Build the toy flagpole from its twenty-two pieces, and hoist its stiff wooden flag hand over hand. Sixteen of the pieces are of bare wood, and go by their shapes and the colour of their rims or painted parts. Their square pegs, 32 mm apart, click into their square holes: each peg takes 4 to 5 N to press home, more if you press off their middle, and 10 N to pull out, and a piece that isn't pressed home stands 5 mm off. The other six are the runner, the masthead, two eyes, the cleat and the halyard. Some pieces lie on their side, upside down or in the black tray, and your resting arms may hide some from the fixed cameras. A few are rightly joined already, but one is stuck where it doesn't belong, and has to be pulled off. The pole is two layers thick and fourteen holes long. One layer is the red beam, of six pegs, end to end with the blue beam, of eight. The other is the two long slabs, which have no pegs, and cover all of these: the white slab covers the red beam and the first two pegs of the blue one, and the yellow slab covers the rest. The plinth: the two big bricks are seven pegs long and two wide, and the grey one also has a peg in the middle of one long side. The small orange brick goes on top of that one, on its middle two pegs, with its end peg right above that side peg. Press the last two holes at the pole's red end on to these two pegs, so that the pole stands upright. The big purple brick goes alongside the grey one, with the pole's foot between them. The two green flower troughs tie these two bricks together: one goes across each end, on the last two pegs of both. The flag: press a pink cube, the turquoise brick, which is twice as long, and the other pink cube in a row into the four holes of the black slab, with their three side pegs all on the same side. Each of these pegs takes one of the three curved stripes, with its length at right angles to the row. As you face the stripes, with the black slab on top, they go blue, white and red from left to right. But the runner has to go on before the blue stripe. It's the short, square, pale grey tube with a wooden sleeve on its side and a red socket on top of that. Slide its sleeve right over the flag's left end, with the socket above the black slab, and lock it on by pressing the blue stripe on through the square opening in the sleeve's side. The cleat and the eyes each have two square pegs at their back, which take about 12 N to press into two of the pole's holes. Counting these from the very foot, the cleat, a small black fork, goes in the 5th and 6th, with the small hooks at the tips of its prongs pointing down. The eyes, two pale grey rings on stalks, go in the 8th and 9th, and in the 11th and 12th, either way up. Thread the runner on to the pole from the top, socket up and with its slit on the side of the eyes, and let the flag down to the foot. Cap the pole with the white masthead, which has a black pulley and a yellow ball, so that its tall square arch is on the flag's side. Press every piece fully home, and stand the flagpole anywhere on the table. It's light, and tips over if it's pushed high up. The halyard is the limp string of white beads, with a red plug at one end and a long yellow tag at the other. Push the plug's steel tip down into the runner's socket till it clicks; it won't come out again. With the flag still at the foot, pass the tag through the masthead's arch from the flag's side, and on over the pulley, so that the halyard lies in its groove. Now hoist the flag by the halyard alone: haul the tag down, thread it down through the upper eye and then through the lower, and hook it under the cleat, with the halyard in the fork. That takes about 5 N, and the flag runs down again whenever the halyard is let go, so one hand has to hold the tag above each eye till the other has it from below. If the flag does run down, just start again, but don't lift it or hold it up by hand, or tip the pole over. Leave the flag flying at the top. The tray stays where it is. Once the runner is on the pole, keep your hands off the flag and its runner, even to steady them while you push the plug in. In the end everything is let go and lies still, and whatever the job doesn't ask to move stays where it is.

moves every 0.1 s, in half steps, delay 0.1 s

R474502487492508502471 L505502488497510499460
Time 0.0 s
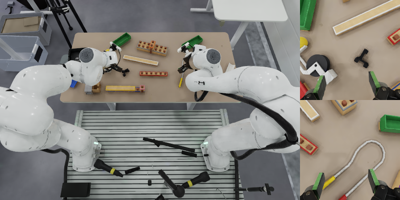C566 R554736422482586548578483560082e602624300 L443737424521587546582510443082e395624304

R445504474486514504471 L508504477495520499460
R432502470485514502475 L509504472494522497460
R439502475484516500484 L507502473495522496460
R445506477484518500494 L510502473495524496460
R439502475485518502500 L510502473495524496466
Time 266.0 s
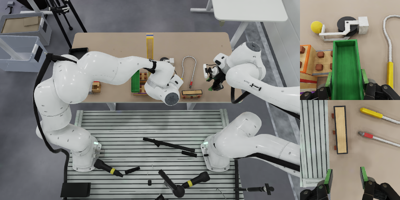C566 R585734383475597500495499600054e647644275 L523748404500568574600499501055e425639341

R438518492500502500500 L497500499500500500507
R438514492
R437516488
R465510495 L499480478
R494500501 L500458456
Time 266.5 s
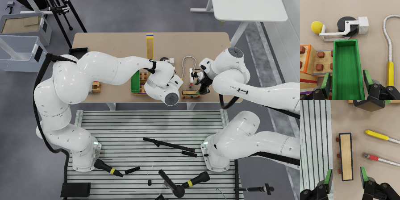C566 R569739380475597500496499600054e646640281 L523748403500568574600499501064e424638340

R505496501 L498450448
R502498499 L484462449498502504518
L476478447494504506518
L473472442494504506516
L481476460498502504507
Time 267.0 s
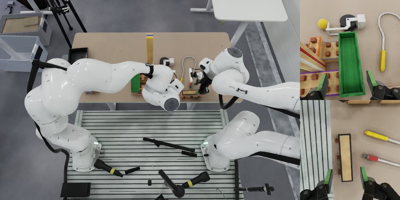C566 R569739380475597500496499600054e645640282 L520738390500569573600501498078e420631327

L464490474493508508500
L443502485486516515500
L430496483486516515500
L432490482490516515500
L431502485487518517500
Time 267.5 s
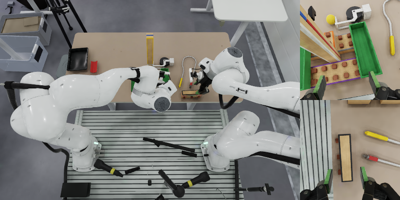C566 R569739380475597500496499600054e645640282 L507734383500574567598513485082e412626305

L435508496485518514500
L436504498485518511500
L433504493487520514500
Re509506504 L434504494488518511500
Re511506503 L435504496488518511500
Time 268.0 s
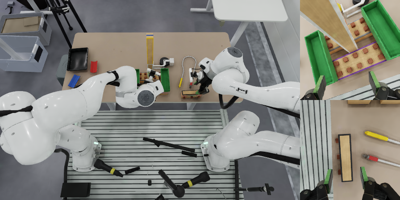C566 R569739380475597500496499600054e645640282 L491736383500581559592522469082e405626291

L434506494486520513500
L437504495485518511500
L437504495487520510500
L432506495486522513500
L435504496487520510500
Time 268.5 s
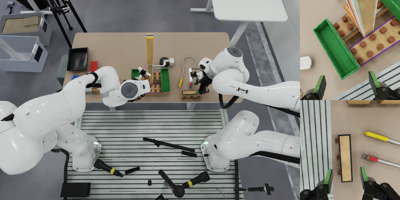C566 R569739380475597499496499600054e646640283 L474737382501587549582527450082e395626284

L438504497487520510500
L434506499487522510500
L434508499486520508500
L436506500488520507500
L436508500487522510500
